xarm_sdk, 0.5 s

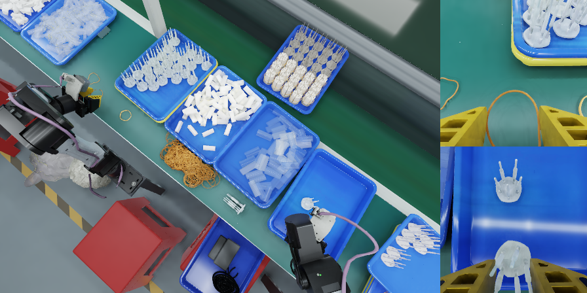R 224 -204 138, 47 1 -88, 9 -100 4, 26. L 151 627 71, 81 -3 -59, -2 -100 2, 41. Camera 92 3 947, 21 16 -96, 62 -78 0
right.set_servo_cartesian([224.4, -204.3, 137.7, 177.6, -27.9, 6.1])
right.set_gripper_position(233)
left.set_servo_cartesian([151.2, 627.5, 70.8, 178.5, -54.1, 0.1])
left.set_gripper_position(367)

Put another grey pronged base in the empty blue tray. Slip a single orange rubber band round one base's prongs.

right.set_servo_cartesian([241.6, -187.5, 101.3, 179.9, -28.9, 5.9])
right.set_gripper_position(194)
left.set_servo_cartesian([152.0, 628.3, 70.7, 178.6, -54.5, 0.1])
left.set_gripper_position(334)
